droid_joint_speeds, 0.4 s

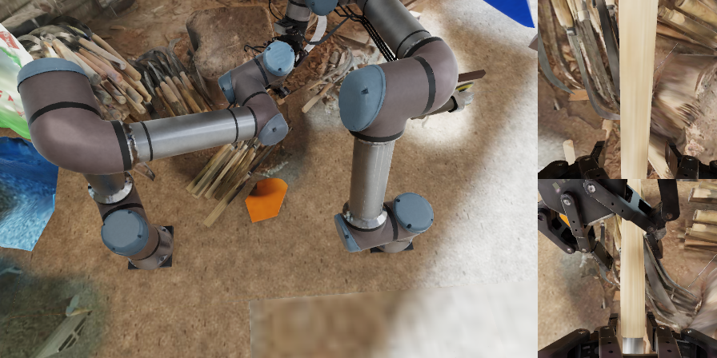R joints 101 -66 75 -82 -73 55, 531 -88 230, -34 22 -92, 70 71 -9, 34. L joints 24 -79 101 -121 -62 -15, 472 -31 233, 49 6 -87, 64 65 41, 67. Camera -240 6 1077, 40 -1 -92, -7 -100 -1

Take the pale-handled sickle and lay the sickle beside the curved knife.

[0.00, 0.00, 0.00, 0.00, 0.00, 0.00, 1.00, -0.06, -0.44, 0.18, 0.31, -0.18, 0.36, 0.00]
